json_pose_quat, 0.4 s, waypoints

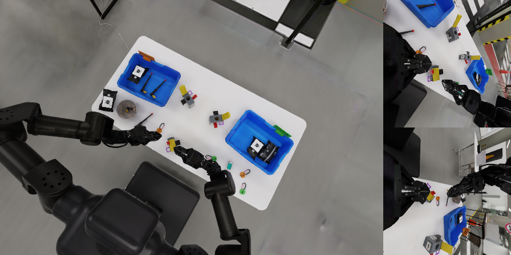R 304 24 117, -3 84 -55, 100 3 -1, 0. L 313 140 136, 43 -49 -76, -75 -67 0, 0. Camera 292 -82 1152, 15 9 -98, 52 -85 0
{"right": {"position": [0.304, 0.024, 0.117], "rotation": [0.345, -0.613, -0.630, -0.329], "gripper": 0.000}, "left": {"position": [0.313, 0.140, 0.136], "rotation": [0.145, 0.855, -0.382, 0.318], "gripper": 0.000}}

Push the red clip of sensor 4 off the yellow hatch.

{"right": {"position": [0.304, 0.025, 0.117], "rotation": [0.346, -0.612, -0.630, -0.329]}, "left": {"position": [0.310, 0.113, 0.133], "rotation": [0.134, 0.866, -0.363, 0.318]}}
